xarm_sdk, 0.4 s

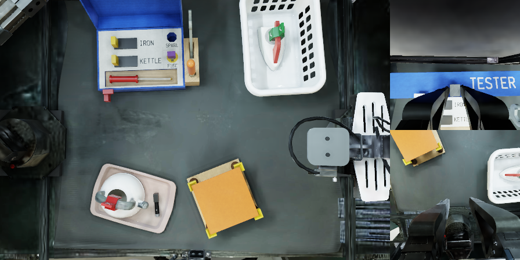R -4 -226 338, 0 25 -97, 100 1 0, 30. L 366 159 223, 34 -1 -94, 2 -100 2, 14. Camera 0 -2 857, 4 1 -100, 0 -100 -1
right.set_servo_cartesian([-4.5, -225.9, 338.3, 179.8, -14.6, 90.5])
right.set_gripper_position(394)
left.set_servo_cartesian([366.2, 159.4, 223.2, 179.1, -20.1, 1.4])
left.set_gripper_position(190)

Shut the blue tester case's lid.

right.set_servo_cartesian([-4.3, -225.8, 338.4, 179.7, -14.6, 90.4])
left.set_servo_cartesian([332.4, 159.2, 229.5, 179.2, -20.7, 1.3])
left.set_gripper_position(99)
